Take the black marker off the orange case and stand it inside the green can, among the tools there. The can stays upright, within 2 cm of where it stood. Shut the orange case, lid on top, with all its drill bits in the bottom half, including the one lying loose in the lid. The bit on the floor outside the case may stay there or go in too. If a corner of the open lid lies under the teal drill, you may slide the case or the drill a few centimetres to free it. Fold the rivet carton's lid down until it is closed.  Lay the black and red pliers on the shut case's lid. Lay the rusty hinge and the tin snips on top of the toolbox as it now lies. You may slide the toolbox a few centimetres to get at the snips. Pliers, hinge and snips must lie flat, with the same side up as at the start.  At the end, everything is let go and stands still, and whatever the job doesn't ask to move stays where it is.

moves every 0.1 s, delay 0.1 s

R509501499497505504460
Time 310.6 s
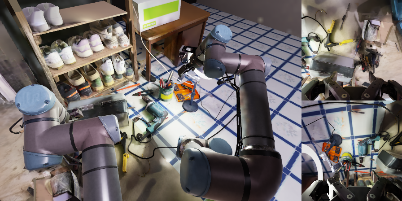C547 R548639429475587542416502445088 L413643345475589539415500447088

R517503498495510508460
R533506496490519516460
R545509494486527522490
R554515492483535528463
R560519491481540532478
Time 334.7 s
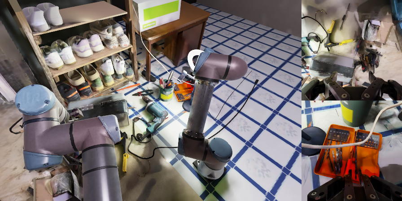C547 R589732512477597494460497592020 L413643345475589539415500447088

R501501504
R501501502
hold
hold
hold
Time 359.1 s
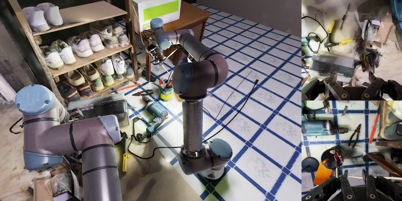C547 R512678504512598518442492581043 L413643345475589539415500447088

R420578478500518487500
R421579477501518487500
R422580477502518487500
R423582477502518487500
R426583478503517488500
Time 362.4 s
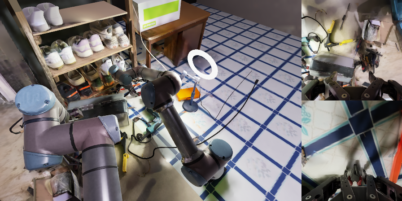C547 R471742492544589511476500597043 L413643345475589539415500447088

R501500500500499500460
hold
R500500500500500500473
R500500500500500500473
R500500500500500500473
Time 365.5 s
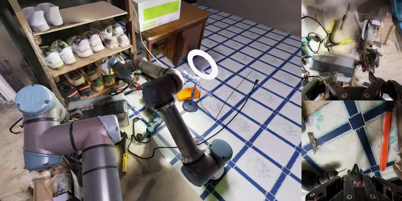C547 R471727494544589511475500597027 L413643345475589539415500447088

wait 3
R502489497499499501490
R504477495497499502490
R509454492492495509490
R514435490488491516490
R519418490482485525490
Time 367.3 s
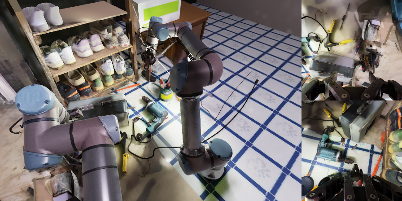C547 R501669486480596481414491550027 L413643345475589539415500447088

R608479497513444508490
R609485508512447509490
R609488517510449510490
R606495528509452512490
R604501536508455513490
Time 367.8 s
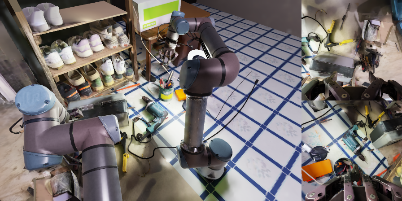C547 R533663487480596482402479495027 L413643345475589539415500447088

R601515541510458514490
R598529542513461515490
R593544540518463514490
R588556538522465514490
R583568533525468512490
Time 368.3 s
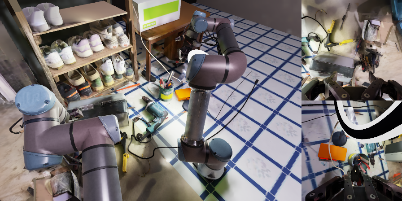C547 R562670500473595486418470452027 L413643345475589539415500447088

R578576530528469511490
R574582526530472510490
R570585524531473508490
R565588521530475507490
R560589519529477505490
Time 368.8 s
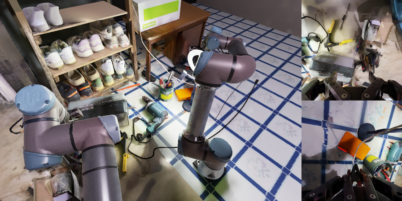C547 R584693509465593505440481422027 L413643345475589539415500447088

R549585515524481504490
R540579512520485503490
R528566508514490502490
R518554505509493501490
R511537502505496501490
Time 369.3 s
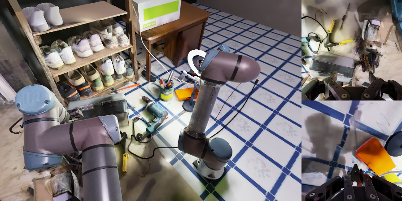C547 R597716513460590518455498411027 L413643345475589539415500447088

R506524501503498500490
R503514500
R501508500
R500505499
R500504499
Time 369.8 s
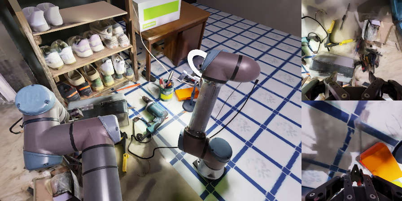C547 R599721513460589520456500410027 L413643345475589539415500447088

R500503499
hold
hold
hold
hold
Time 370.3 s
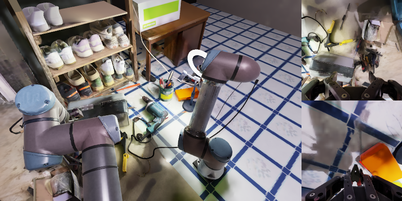C547 R599722513459589520456500410027 L413643345475589539415500447088

hold
R498503495500493500490
R496508491500486500490
R493513483500476500490
R490516478500467500490
R488513473500462500490
R487510471500458500490
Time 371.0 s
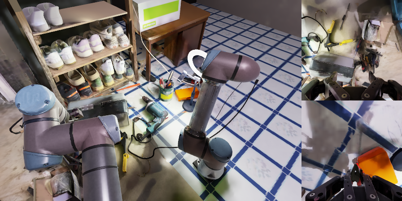C547 R597726509456589511476500403027 L413643345475589539415500447088

R486506470500457500490
R487503470500457500490
R487503473500461500490
R488503476500466500490
R488505479500471500490
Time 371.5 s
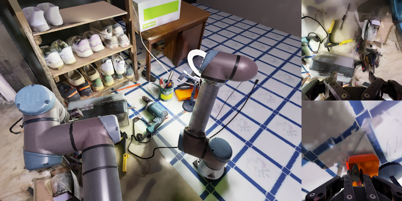C547 R593727500456589491519500402027 L413643345475589539415500447088

R489506482500475500490
R491509487500482500490
R494511491500488500490
R496509495500493500490
R498507498500496500490
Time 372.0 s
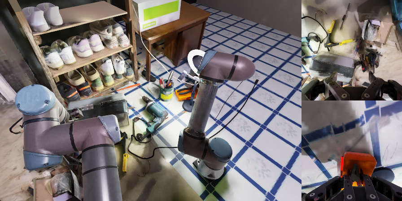C547 R590730496458589483538500408027 L413643345475589539415500447088

R499505498500498500515
R499503499500499500515
R499501499500499500515
R500501500500500500515
R500500500500500500510
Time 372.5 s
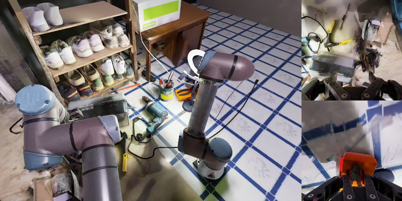C547 R590731495458589482540500408042 L413643345475589539415500447088

hold
hold
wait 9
R501496501 L508506508500497498464
R502492501 L516512515499494497464
R506478503 L532524530498488494464
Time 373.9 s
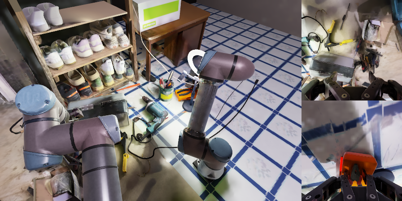C547 R590731495458589482540500408042 L413643346475589539416500446088

R511465506 L545535542497482492490
R518455511 L556543553497477490474
R524449516 L563549560496473488489
R524453516 L568552565497471487500
R522459515 L570554567497469487500
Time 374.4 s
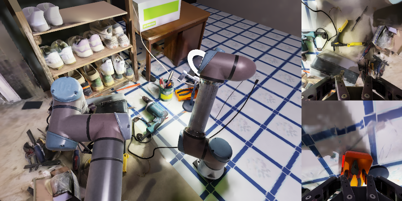C547 R594720498458589482540500408042 L428655360477592531430506429052

R516471511 L570555569497467487500
R510482507 L570556571498465487500
R506491504 L568556573498464486500
R503495502 L568556574499462486500
R502498501 L566557575499461487500
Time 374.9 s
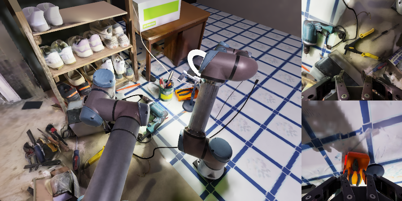C547 R598713501458589482540500408042 L448671381481596521460512409052

L566558575498461488500
L564560574496461490500
L563561573495461492500
L559565573494459493500
L555568574493457494500
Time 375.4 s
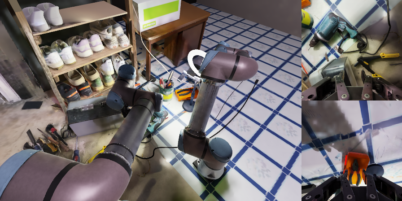C547 R599712501458589482540500408042 L467689403485598511501511401052

L545572573494452492500
L535574573496447491500
L525578568497446491500
L516581564498446490500
L510580551499455492500
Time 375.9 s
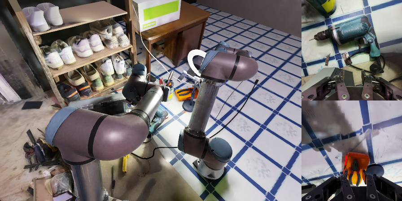C547 R599713501458589482540500408042 L479710425492600500551504414052

L506577539499464494500
L503565526499476496500
L501554516500485497500
L501537509500492498500
L500523505500496499500
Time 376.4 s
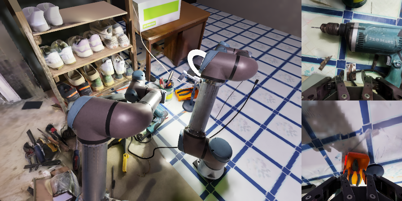C547 R599713501458589482540500408042 L480730435497600497575500434052

L500514501
L500508500
L500504500
L500503500
hold
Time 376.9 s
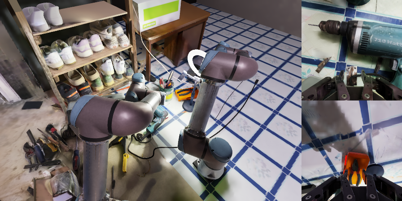C547 R599713501458589482540500408042 L481733435498600497576500435052

hold
hold
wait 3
L499509500500499500500
L497519500
L497526500
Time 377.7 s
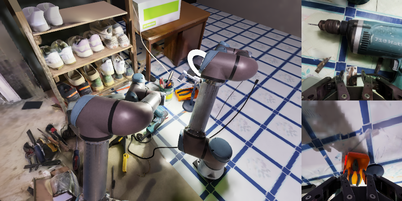C547 R598713501458589482540500408042 L480735435498600497576500435052

L497531499
L498528499
L499524499
L500517499
L500511499
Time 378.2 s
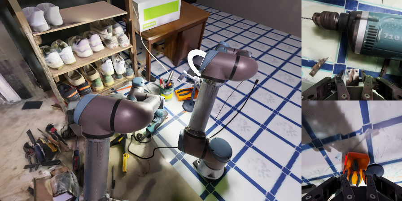C547 R598713501458589482540500408042 L480743435498600497576500435052

L500506500
L500503500
L500502500500499500460
L500501500500499500460
L500500500500499500460
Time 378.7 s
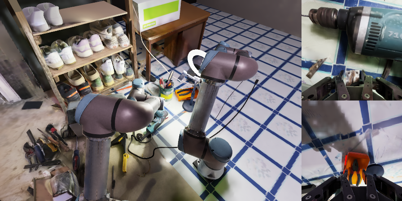C547 R598713501458589482540500408042 L480744435498600497577500436052

hold
L500499500500500500460
L500497499500500500461
L500497499500500500461
L500497499500500500461
